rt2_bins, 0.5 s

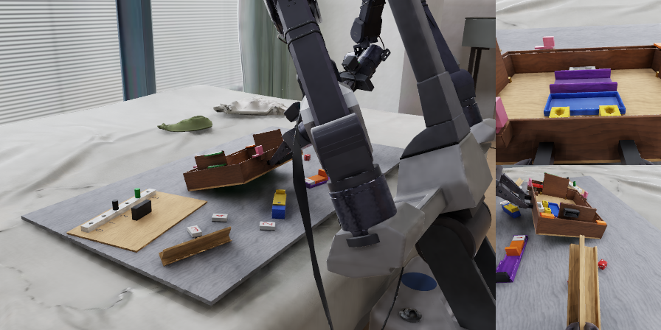R 302 -338 169, 24 70 -67, 94 -33 0, 3. L 269 34 104, 70 0 -72, -2 -100 -1, 64. Camera -256 941 436, 54 -78 -32, -82 -57 0

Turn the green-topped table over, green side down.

0 128 128 128 128 128 128 255 117 129 90 129 145 128 194
